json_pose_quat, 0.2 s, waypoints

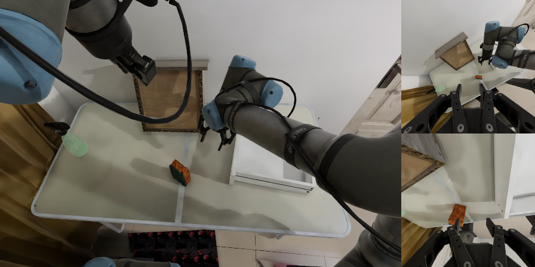R 444 29 156, -40 32 -86, -43 -89 -13, 68. L 359 169 559, 39 0 -92, -49 -85 -21, 50. Camera 5 -1 853, 57 8 -82, 5 -100 -7
{"right": {"position": [0.444, 0.029, 0.156], "rotation": [0.119, -0.944, 0.197, 0.237], "gripper": 0.068}, "left": {"position": [0.359, 0.169, 0.559], "rotation": [0.055, -0.942, 0.273, -0.189], "gripper": 0.050}}

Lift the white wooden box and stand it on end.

{"right": {"position": [0.468, -0.062, 0.149], "rotation": [0.050, -0.994, 0.096, 0.027], "gripper": 0.053}, "left": {"position": [0.359, 0.168, 0.560], "rotation": [0.057, -0.941, 0.273, -0.191]}}
